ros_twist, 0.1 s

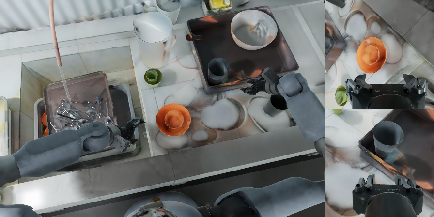R 509 -578 184, 52 16 -84, 51 -85 15, 48. L 413 -25 207, 19 -54 -82, -62 58 -53, 90. Camera 75 -30 1253, 37 -10 -92, -27 -96 0

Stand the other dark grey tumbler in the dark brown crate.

right_twist: {linear: {x: -0.110, y: -0.100, z: -0.010}, angular: {x: 0.06, y: -0.09, z: -0.24}}
right_gripper: {position: 0.048}
left_twist: {linear: {x: -0.001, y: 0.110, z: 0.058}, angular: {x: 0.00, y: 0.00, z: 0.00}}
left_gripper: {position: 0.090}
